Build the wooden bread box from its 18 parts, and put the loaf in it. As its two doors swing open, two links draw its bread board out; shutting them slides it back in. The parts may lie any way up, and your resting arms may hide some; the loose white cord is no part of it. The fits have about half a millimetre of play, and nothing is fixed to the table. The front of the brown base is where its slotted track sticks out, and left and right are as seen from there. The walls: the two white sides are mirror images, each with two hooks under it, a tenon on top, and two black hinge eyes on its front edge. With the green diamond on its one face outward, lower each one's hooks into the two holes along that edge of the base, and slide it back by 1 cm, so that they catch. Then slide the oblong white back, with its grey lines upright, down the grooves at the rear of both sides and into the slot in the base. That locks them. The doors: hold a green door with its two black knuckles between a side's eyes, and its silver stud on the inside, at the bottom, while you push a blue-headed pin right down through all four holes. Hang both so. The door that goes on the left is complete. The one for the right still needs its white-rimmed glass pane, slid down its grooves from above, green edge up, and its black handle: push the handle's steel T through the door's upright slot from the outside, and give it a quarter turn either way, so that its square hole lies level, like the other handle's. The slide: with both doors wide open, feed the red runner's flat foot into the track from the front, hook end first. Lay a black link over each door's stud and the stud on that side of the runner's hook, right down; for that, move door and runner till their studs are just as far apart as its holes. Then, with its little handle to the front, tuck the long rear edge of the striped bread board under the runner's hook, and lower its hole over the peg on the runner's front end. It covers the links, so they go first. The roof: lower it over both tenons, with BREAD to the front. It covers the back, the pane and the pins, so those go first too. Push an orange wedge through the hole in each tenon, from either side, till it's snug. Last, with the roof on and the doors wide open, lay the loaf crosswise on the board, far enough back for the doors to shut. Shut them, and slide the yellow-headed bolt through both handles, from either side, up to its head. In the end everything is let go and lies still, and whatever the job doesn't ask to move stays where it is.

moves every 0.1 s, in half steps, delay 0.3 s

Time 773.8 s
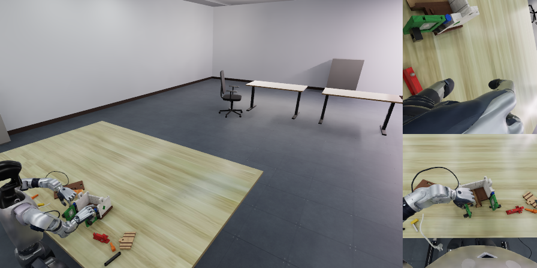C524 R354726482515563576554430547041e336681424 L292747519494597478598502480023e226711527

L486492511502488492519
L471484521505476482519
L461478528508468476511
L466474529512468474500
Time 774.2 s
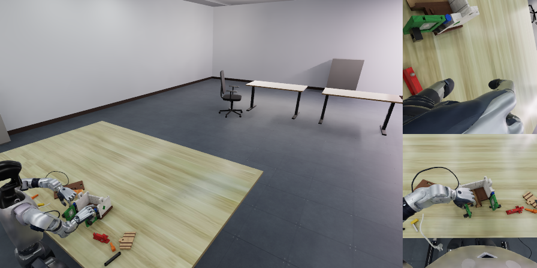C524 R354726482515563576554430547041e336681424 L292747519495597477598501482031e223711525

L467472530513468473500
L467472530513468473500
L466472532513468473500
L466472532513468473500
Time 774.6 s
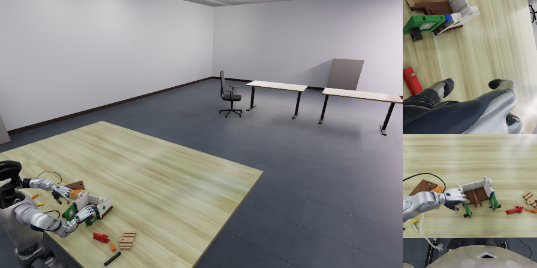C524 R354726482515563576554430547041e336681424 L285744523510597479599490500040e213707521

L466472532513466473500
L466472532513466473500
L468470532513466473500
L467470533513466473500
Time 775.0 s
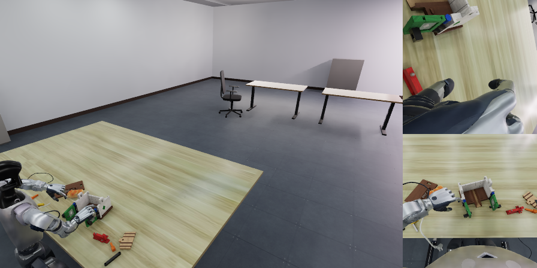C524 R354726482515563576554430547041e336681424 L277741528527595488595475520040e205699515

L466472532513466473500
L463474531512466474500
L463476531512466474500
L460478530510466475500
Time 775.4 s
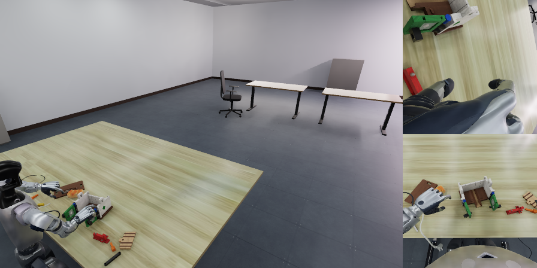C524 R354726482515563576554430547041e336681424 L271737533542591502584460537040e202689511

L457480530508464476500
L453486527507464477500
L452488526505464478500
L450490525505464478500
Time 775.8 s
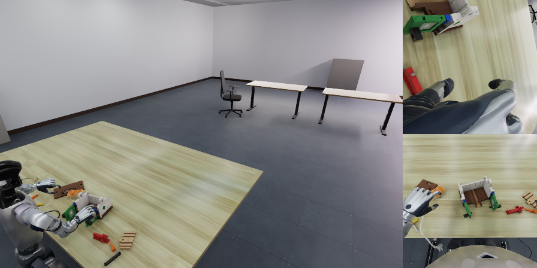C524 R354726482515563576554430547041e336681424 L264731540556580520565443550040e204682511

L453492523503466482500
L456496521503470486500
L463498516502476489500
L473502510501484494500
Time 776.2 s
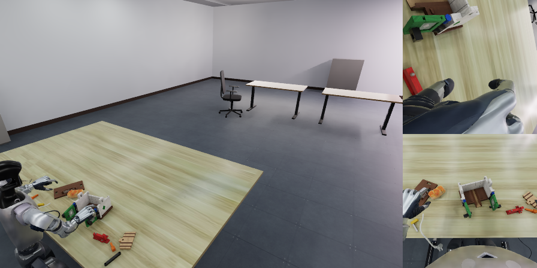C524 R354726482515563576554430547041e336681424 L259727544562571533546433558040e205681511

L477502508502488496500
L478502507501488497500
L478502507502488496500
L478504507501488497500
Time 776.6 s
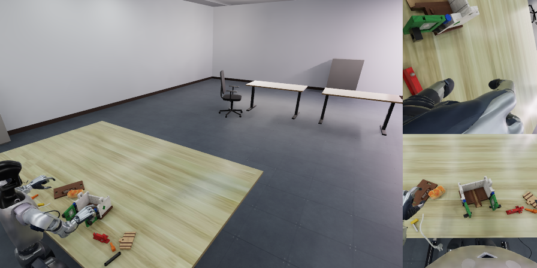C524 R354726482515563576554430547041e336681424 L254726546563565543533428562040e205681511

L479504508502488496500
L479502508501488497500
L483504504502492499500
L488506500
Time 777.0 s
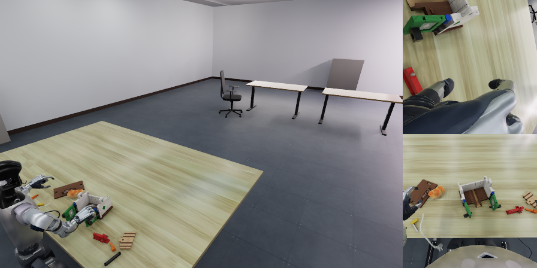C524 R354726482515563576554430547041e336681424 L252724548563561548524426563040e204682511

L490508499
L492508498
L492510498
L492508498
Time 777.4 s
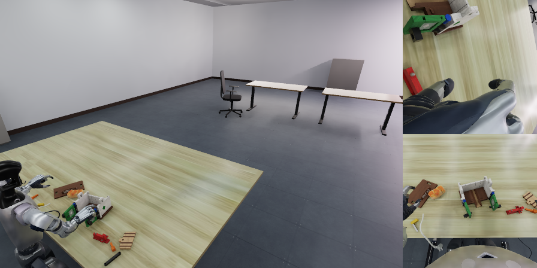C524 R354726482515563576554430547041e336681424 L251724549563559551520425563040e204683511

L493508497
L496504498
hold
hold
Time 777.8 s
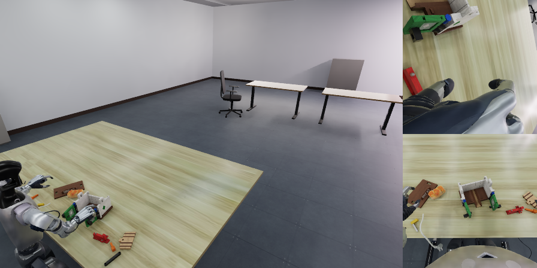C524 R354726482515563576554430547041e336681424 L250725549562560551520425563040e204683511

hold
R505500516486498497490
R508500531471496495490
R510502541462496493494
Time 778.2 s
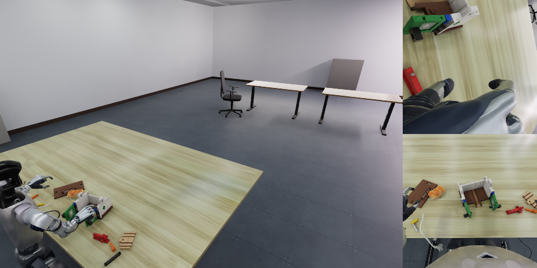C524 R354726482515563576554430547041e336681424 L250725549561560551521425563040e204683511

R507506541460494493500
R505512535460494493500
R503514534460492490500
R497524528460492490500
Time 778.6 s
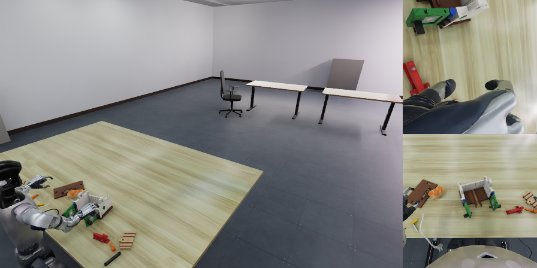C524 R356727487515576563551439561035e336681424 L250725549561561551521425563040e204683511

R495528525462492489500
R491540515461492487500
R489546509461492487500
R484560501461492487500
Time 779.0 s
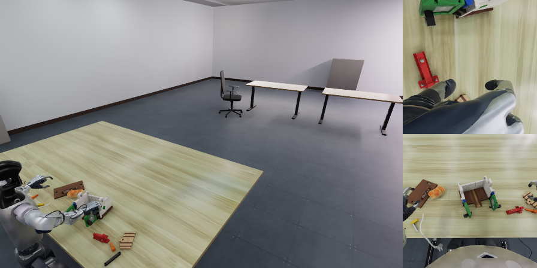C524 R355733491515590542546456577035e339687426 L250725549561560551521425563040e204683511

R482566495461494487500
R488548493475496490500
R489548490477496491500
R487554487476496492500
